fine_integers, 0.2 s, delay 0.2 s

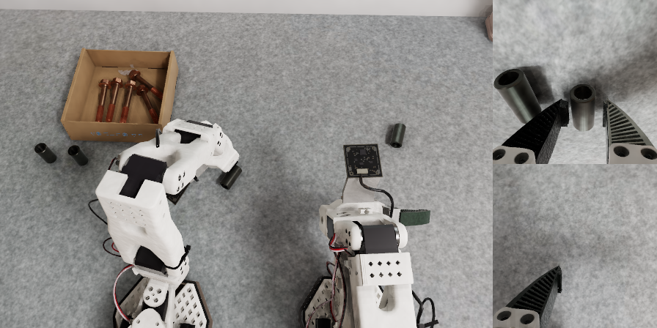R 119 -118 45, 48 3 -88, 2 -100 -2, 111. L 223 62 16, 30 -8 -95, 61 78 13, 28. Camera -64 5 566, 44 2 -90, 1 -100 -2
11913,-11774,4503,-30163,-178,-7750,11100,22288,6229,1640,9471,26566,323,2783

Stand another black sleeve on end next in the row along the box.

11912,-11774,4502,-30164,-177,-7749,11100,22442,6393,1599,9426,26479,332,692
